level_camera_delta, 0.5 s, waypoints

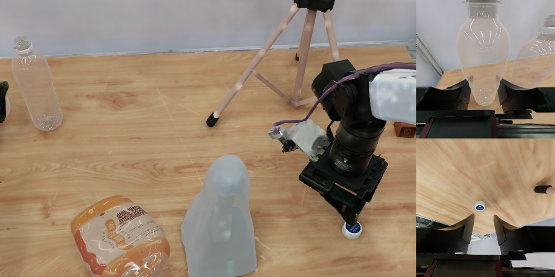R 239 652 418, 0 100 3, 59 -2 81, 48. L -416 605 658, 14 -17 98, 99 5 -13, 58. Camera 707, 0 76 65, 100 0 0

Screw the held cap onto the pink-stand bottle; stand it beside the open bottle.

R504494493498498499499 L486527499491494495459
